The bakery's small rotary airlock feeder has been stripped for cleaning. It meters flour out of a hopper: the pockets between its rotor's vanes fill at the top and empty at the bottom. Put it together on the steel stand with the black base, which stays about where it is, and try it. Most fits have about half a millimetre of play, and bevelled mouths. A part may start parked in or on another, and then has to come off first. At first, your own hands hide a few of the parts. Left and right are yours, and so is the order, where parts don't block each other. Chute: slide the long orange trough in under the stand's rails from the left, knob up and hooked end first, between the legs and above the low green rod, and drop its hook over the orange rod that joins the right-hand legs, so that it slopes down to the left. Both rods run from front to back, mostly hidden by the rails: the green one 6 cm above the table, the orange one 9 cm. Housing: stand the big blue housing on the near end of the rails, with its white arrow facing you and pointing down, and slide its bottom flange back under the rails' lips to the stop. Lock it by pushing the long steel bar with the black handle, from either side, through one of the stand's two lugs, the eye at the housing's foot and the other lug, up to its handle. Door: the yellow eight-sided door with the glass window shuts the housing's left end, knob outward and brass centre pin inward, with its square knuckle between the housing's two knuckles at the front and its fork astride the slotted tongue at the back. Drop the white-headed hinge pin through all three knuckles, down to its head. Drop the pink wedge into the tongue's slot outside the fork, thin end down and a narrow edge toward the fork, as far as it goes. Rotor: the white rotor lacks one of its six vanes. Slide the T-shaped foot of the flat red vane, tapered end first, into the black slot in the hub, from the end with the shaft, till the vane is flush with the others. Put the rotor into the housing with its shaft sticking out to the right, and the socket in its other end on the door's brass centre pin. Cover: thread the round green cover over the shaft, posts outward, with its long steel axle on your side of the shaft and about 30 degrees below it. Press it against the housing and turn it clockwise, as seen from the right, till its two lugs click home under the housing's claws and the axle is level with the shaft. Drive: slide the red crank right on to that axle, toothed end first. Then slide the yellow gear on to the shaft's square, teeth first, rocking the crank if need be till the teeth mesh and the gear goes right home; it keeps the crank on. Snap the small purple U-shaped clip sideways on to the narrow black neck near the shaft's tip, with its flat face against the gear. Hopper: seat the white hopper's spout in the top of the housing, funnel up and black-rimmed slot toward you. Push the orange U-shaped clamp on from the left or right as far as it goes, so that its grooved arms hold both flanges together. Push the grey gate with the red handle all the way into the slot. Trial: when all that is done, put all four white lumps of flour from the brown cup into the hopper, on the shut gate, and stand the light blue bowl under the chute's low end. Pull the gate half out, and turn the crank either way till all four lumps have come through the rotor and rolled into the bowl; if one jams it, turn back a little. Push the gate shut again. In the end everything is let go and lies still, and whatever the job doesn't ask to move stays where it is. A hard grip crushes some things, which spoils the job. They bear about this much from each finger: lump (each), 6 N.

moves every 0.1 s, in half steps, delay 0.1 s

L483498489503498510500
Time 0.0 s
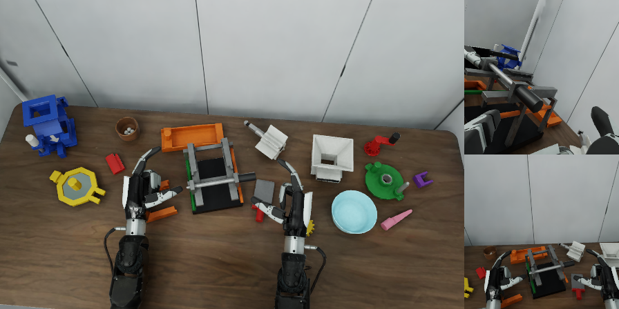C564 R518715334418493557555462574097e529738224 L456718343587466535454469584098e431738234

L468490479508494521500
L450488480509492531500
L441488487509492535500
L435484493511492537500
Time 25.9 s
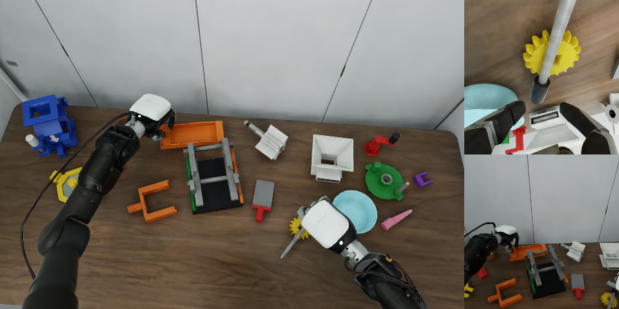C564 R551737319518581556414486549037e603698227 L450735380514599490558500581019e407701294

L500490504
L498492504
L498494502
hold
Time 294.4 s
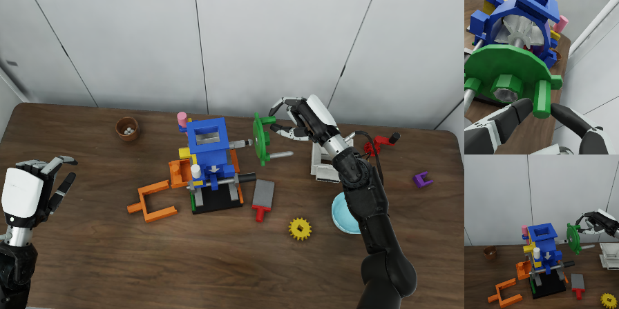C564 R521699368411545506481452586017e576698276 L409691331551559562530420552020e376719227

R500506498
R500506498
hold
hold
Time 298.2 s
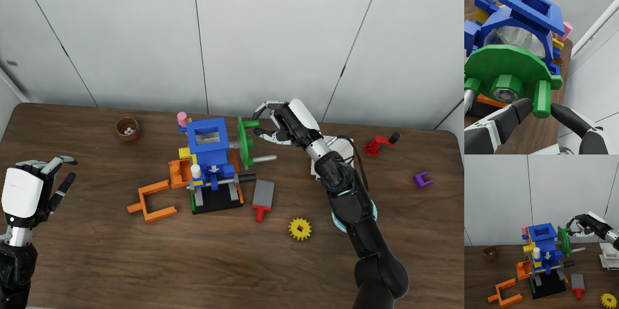C564 R511700365412546506481453586017e573702276 L409691331551559562530420552021e376719227

R479496492
R483496491
R483496491
R485496493
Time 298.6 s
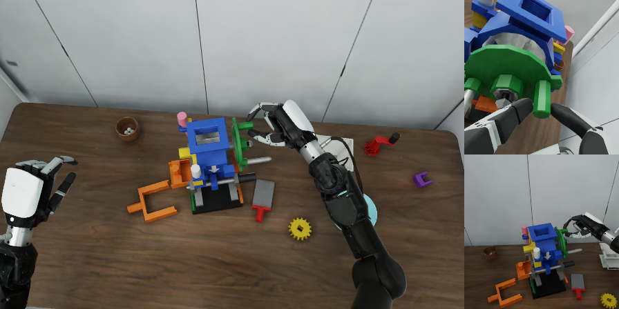C564 R507700364412547506481453586017e573703275 L409691331551559562530420552021e376719227

R485494493
R485494493
R485494493
R490494495
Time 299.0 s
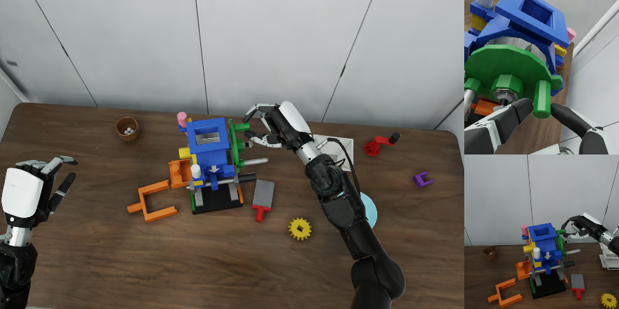C564 R505700363412547506480453586017e572703275 L409691331551559562530420552021e376719227

R496496498
R498496498
R498496498
R498496500
R498496498
R498496498
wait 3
R496498500
R490498499
R486500499
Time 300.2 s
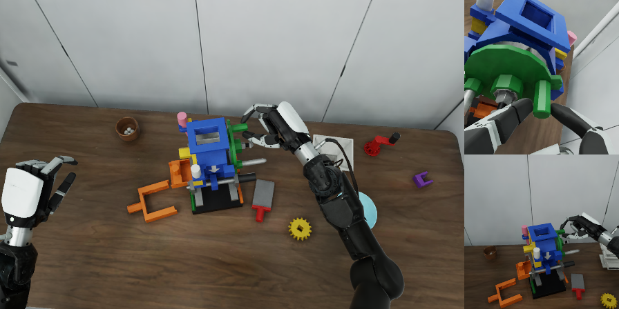C564 R504699363412547505480453586017e572704275 L409691331551559562530420552021e376719227

R486500499
R486500499
R486500499
R486500497
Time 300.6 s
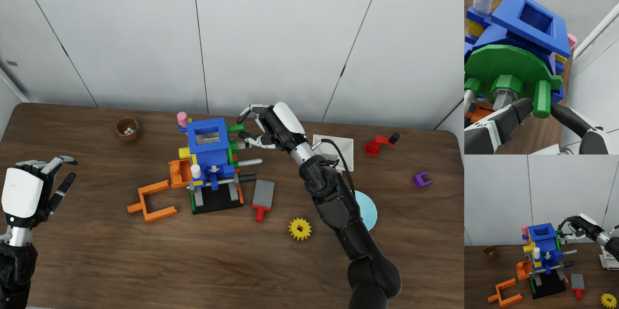C564 R502699363412547505480453586017e571704276 L409691331551559562530420552021e376719227

R486500497
R490502499494500497490
R492504501486500495490
R494506501482498496490
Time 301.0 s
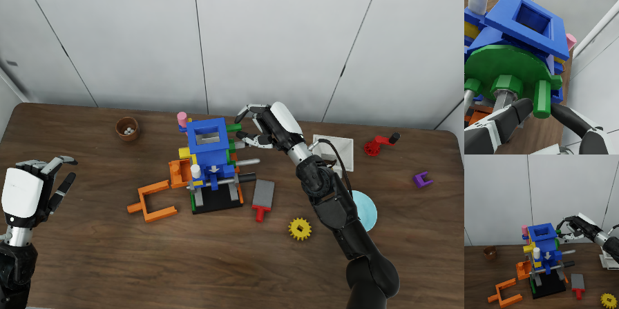C564 R500699363412548506481455587017e570704276 L409691331551559562530420552021e376719227

R496506500482498496490
R496506500482498496490
R496506500480498496490
R496506500480498496490
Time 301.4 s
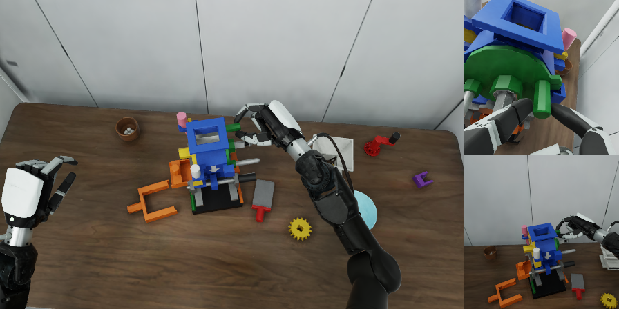C564 R500700364413550499481467592017e570701278 L409691331551559562530420552021e376719227

R496506500482498496490
R498506500482498496490
R498508498480498496490
R498508498480498496490
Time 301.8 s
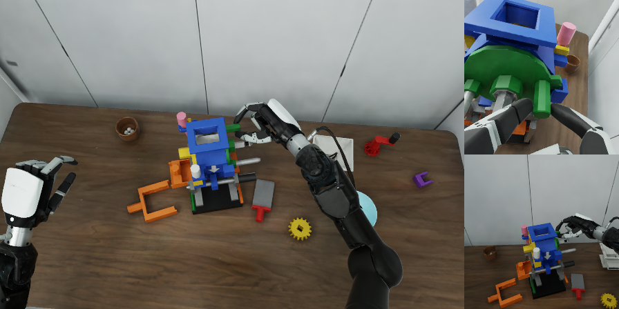C564 R500702364414551493480479596017e570698281 L409691331551559562530420552021e376719227

R498508498480498496490
R498508498478498496490e516448521
R498508498478498496490e526426526
R498506500481496494490
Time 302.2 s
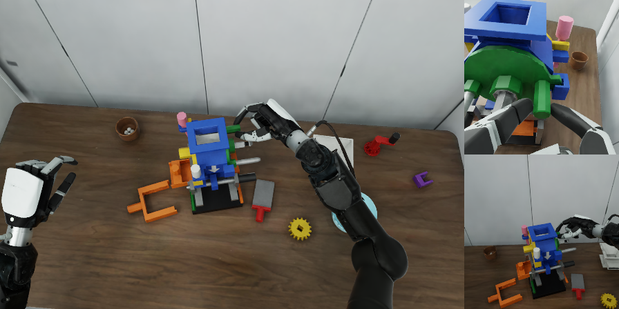C564 R500703364414550486480494598017e571691284 L409691331551559562530420552021e376719227

R498506500481496492490
R498506498479498494490e506430524
R500506500481498494490
R498504498490498495490
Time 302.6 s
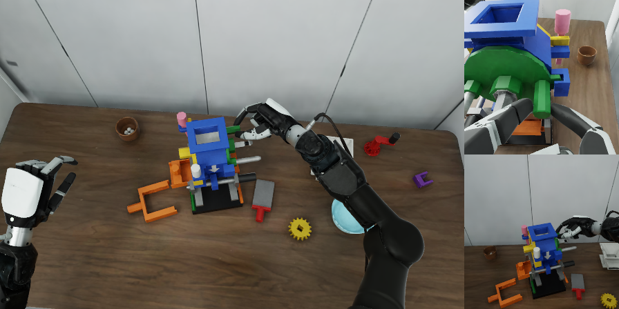C564 R500704365416550479480507598017e574680288 L409691331551559562530420552021e376719227

R498502496494498497490e499480506
R498502496
R498504496
R498504496
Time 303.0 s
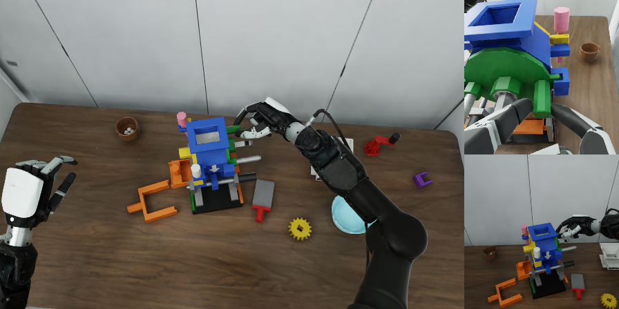C564 R500704365417551477480510597017e573675290 L409691331551559562530420552021e376719227

R498504496
R498504496
R498504496
R498502496
R498502496
R498502496
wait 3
R498502498500498500515
R498502498500498500515
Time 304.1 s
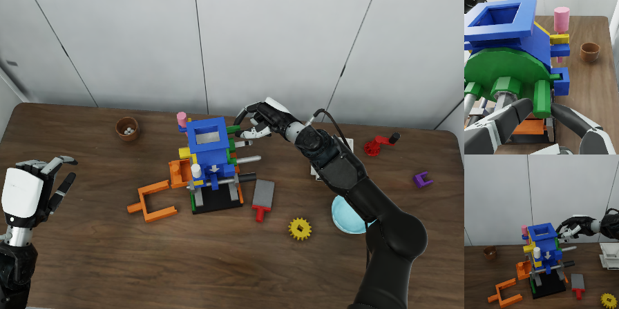C564 R500704365417551477479511597017e573675290 L409691331551559562530420552021e376719227

R500500498500500500509
R502498504
R507502507
R509502507
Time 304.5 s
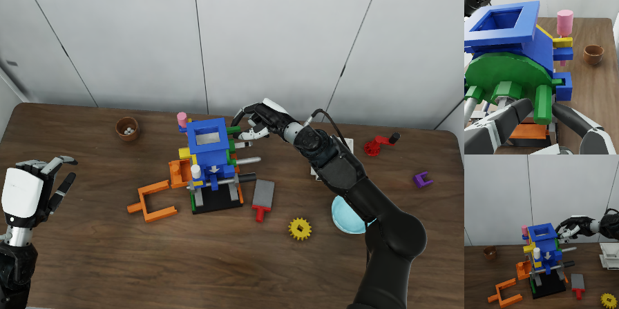C564 R499704364417550475478511597020e573675290 L409691331551559562530420552021e376719227

R521484514
R532468521
R538456525
R545450530e510444505
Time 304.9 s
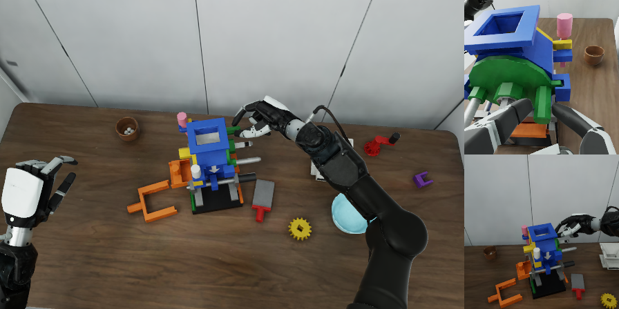C564 R500702365418550474477512596020e573673290 L409691331551559562530420552021e376719227

R534466521e508456503
R523486514
R510496505
R508502503
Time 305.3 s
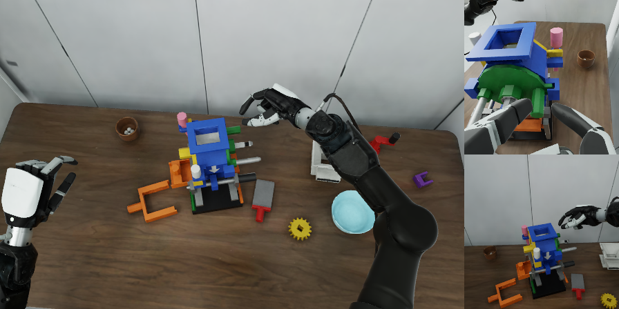C564 R504695368417550475478510597020e574667291 L409691331551559562530420552021e376719227

R508502503
R508500503
R506500503
R506500501
R504500502
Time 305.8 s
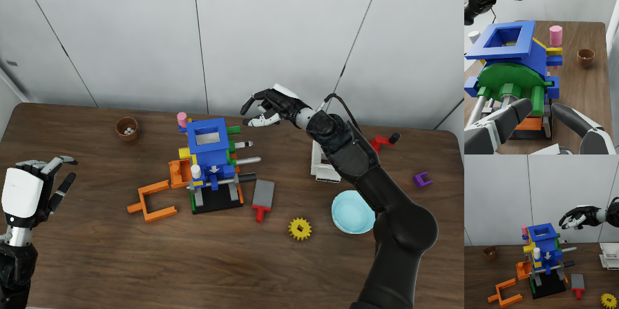C564 R504695368417550476478511597020e574667291 L409691331551559562530420552021e376719227

hold
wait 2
R502502500e500502500
R506506501502500498500e500504500
R512512505505500492500e500506498
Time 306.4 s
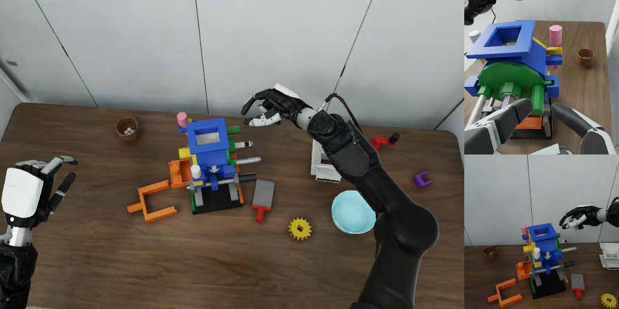C564 R505696368417550476478511597020e574667291 L409691331551559562530420552021e376719227

R521518508507500487500e500510498
R527522512507502485500e500512498
R533528515508502481500e500514498
R540532517510502477500e502518496
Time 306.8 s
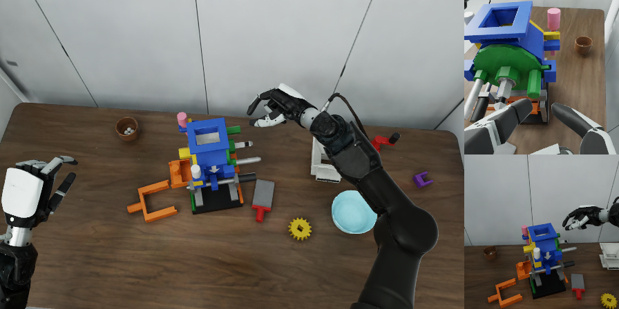C564 R509699370422559479479508598020e575668290 L409691331551559562530420552021e376719227

R546536518510504475500e502520496
R550538518510506475500e501522494
R556540517510506471500e501524494
R564542519509506469500e501524494
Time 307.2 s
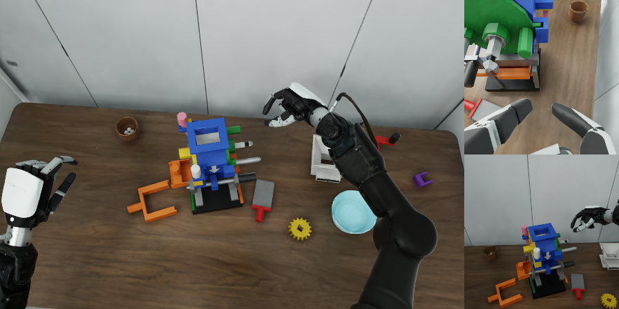C564 R520706374435575487483503598020e575671289 L409691331551559562530420552021e376719227

R570542520509508469500e501526494
R576542520509510467500e501526492
R580540517507512465500e499528492
R581538513505512465500e499528492
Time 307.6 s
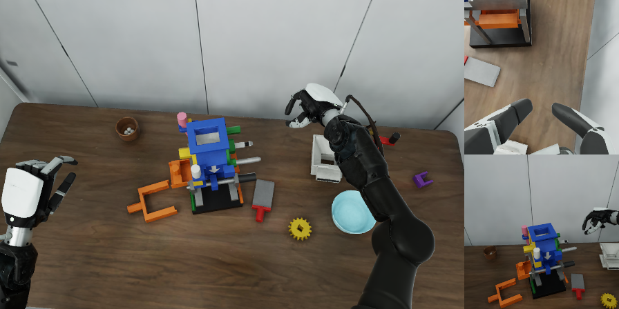C564 R536713378456590496488498599020e576676288 L409691331551559562530420552021e376719227

R585536511505512467500e501526490
R589534508505514467500e501526490
R591530504503514466500e501526490
R588526501501514468500e499526490
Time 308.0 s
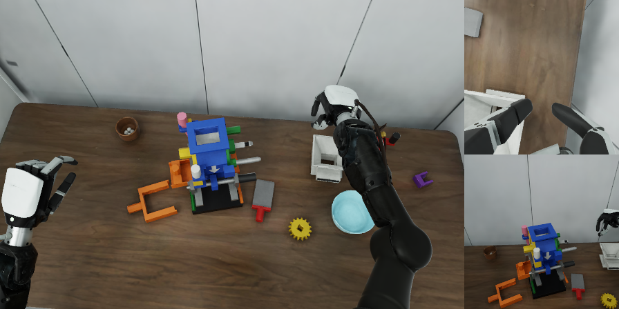C564 R554719381481598504496496600020e577680286 L409691331551559562530420552021e376719227

R582522497501516470500e499524490
R580520495502516472500e499522490
R574518492500514474500e499520490
R567516490498512478500e499518492
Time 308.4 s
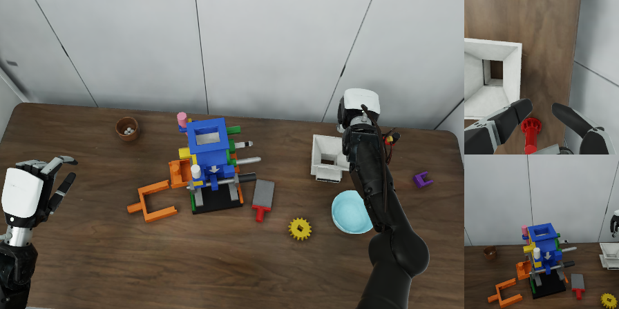C564 R572722381504600506505494600020e577684284 L409691331551559562530420552021e376719227

R559512489498512480500e499518492
R549508490500510482500e499516492
R535508491501508486500e499512494
R526506494499506490500e498510496
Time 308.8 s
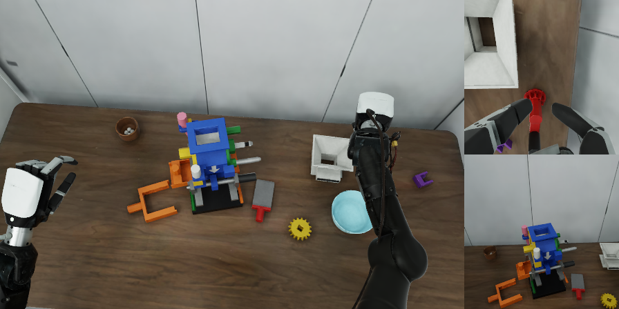C564 R584724379519598505512493599020e577687283 L409691331551559562530420552021e376719227

R516504497499504494500e498506498
R504502500e498504500
hold
hold
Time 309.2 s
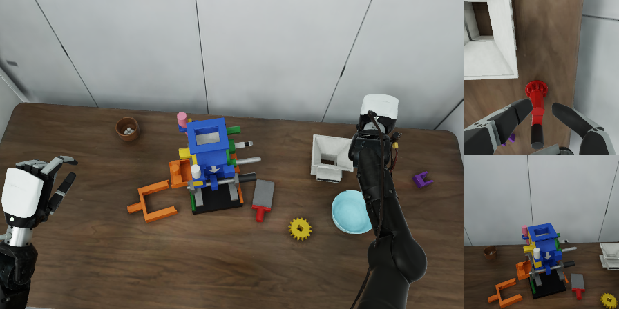C564 R587724378523597504514493599020e577688282 L409691331551559562530420552021e376719227

hold
hold
hold
hold
hold
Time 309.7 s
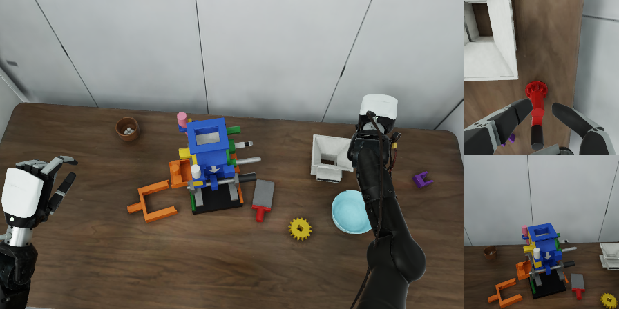C564 R587725378523597504514493599020e577688282 L409691331551559562530420552021e376719227

R504500500500500498500e498502500
R510506501499502492500e492510501
R516514499499504484500e484518501
R518526494498504480500e476528500
R517532491496506478500e472534498
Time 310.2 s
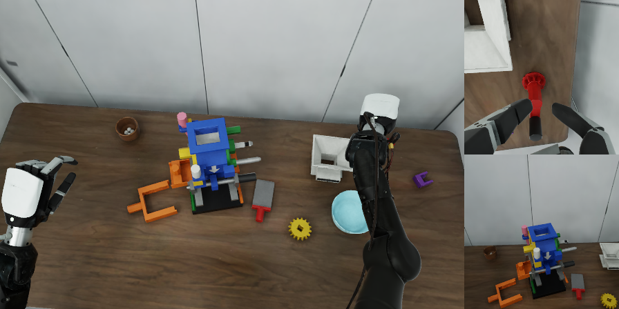C564 R590725378532595504515490598020e575690283 L409691331551559562530420552021e376719227

R517536489494506478500e468534499
R513536487494506480500e470532499
R509532487495504484500e476526498
R503524490495502492500e484516499
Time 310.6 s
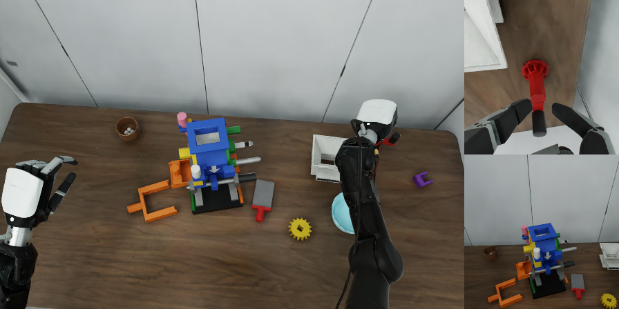C564 R594729377548588501518489598020e570696282 L409691331551559562530420552021e376719227

R501512494e492506501
R500504498
hold
hold
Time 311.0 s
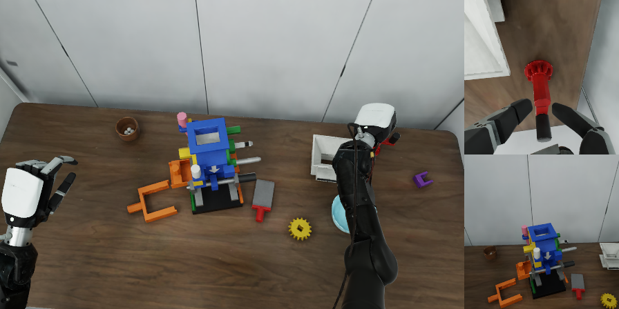C564 R595732376550587499518490598020e568698282 L409691331551559562530420552021e376719227

hold
hold
hold
hold
R508512499500500498515
